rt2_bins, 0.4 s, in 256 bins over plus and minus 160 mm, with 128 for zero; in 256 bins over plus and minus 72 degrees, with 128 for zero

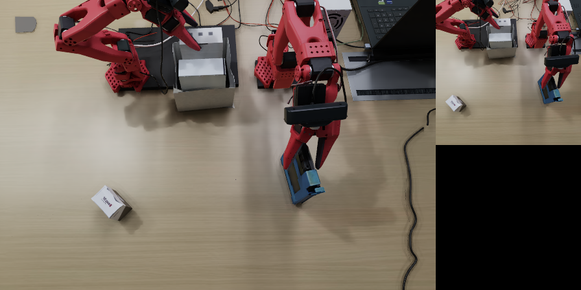R -46 -9 139, -18 64 -75, -98 -17 9, 58. L 266 192 145, 74 3 -67, -6 100 -1, 50. Camera 397 30 605, -35 1 -94, 4 100 -1

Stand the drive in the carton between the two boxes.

0 181 118 149 131 127 97 126 129 127 124 128 130 127 255
